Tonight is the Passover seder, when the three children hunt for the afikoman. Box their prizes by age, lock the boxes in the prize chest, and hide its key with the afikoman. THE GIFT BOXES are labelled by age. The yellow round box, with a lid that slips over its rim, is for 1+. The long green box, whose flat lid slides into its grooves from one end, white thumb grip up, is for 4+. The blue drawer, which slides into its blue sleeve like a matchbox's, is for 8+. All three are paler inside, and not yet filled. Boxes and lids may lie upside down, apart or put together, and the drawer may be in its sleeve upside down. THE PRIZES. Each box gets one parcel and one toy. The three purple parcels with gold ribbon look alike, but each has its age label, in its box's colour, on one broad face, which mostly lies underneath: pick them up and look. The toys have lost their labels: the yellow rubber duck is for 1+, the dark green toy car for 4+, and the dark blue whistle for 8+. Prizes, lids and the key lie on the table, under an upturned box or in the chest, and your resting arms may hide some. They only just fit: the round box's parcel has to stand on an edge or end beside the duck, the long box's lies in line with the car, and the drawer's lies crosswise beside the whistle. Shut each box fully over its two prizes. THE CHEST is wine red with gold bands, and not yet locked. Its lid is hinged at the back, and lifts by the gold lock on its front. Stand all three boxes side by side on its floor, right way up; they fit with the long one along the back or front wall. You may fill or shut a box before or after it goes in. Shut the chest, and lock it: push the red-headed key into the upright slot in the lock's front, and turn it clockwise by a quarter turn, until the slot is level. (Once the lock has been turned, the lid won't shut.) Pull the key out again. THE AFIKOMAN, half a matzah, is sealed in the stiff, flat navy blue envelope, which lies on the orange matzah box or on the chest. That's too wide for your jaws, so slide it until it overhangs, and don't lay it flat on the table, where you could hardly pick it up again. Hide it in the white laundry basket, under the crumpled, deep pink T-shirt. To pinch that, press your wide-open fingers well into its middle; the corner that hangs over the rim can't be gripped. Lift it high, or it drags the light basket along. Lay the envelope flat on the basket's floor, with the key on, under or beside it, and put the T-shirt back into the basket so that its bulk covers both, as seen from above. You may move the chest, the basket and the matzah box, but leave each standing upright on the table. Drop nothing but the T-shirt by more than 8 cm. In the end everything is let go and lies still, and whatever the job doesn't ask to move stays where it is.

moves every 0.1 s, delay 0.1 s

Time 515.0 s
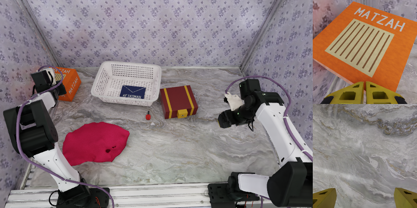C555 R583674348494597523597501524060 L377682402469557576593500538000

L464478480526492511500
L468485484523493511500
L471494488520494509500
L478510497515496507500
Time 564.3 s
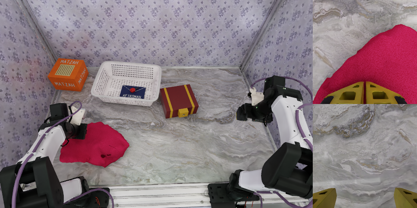C555 R604673352501597524599501490060 L420697348503590544600502491000

L505506489495501498500
L505506490496501498500
L504505491496501498500
L504505491496501498500
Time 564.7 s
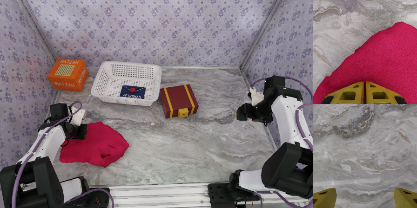C555 R604673352501597524599501490060 L420697347503590543600501491000

L504505491496501499500
L504505491496501499500
L504505492496501499500
L503505491496501499500
L504497487494501498500
L505488483492501498500
L506476483492501498500
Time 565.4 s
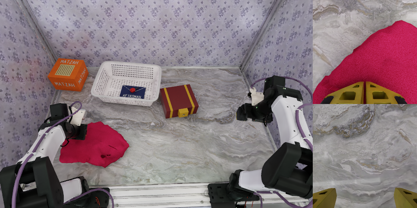C555 R604673352501597524599501490060 L420697346503591541600500491000

L505463487494501498500
L502444496
L499427506505501501500
L498416512509501502500
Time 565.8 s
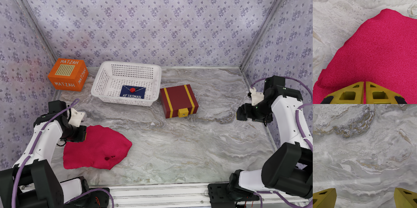C555 R604673352501597524599501490060 L422691339508596527599494491000

L497414512510501502500
L498416510509501502500
L498419508508501502500
L498422508508501502500
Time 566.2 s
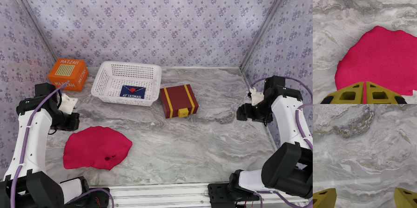C555 R604673352501597524599501490060 L422667341507595530600495491000

L498425508507501501500
L498425510511501502500
L498423511516502503500
L498423511521502503500
